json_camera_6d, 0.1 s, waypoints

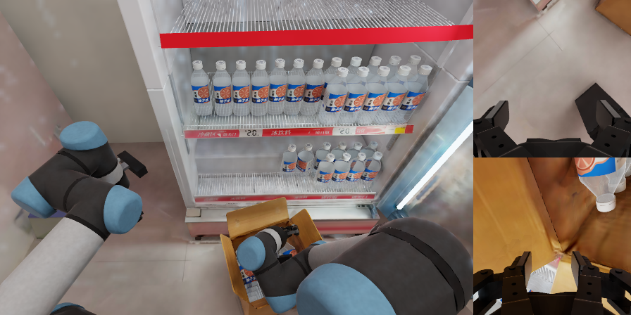R 182 258 890, 51 2 86, -81 34 48, 40. L -310 152 716, 2 68 73, 77 45 -45, 85. Camera 1216, -2 -67 -74
{"right": {"position": [0.182, 0.258, 0.890], "rotation": [0.281, 0.941, -0.190, -0.811, 0.338, 0.477], "gripper": 0.040}, "left": {"position": [-0.310, 0.152, 0.716], "rotation": [0.637, -0.570, 0.518, 0.770, 0.454, -0.447], "gripper": 0.085}}

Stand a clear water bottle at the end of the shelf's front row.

{"right": {"position": [0.166, 0.320, 0.982], "rotation": [0.384, 0.823, -0.419, -0.744, 0.544, 0.387], "gripper": 0.040}, "left": {"position": [-0.310, 0.152, 0.716], "rotation": [0.637, -0.570, 0.518, 0.770, 0.454, -0.447], "gripper": 0.085}}
